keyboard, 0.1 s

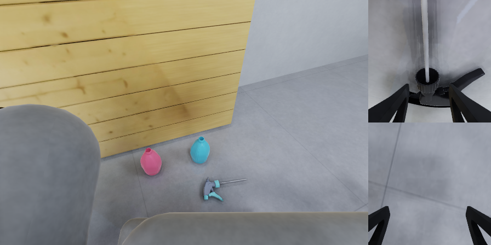R 743 663 200, 22 96 18, 63 0 -78, 89. L -441 696 77, -19 97 13, -57 0 -82, 47. Base. Camera 732, 0 71 70, 100 0 0

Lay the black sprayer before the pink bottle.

L> a2 f4 w2 x1
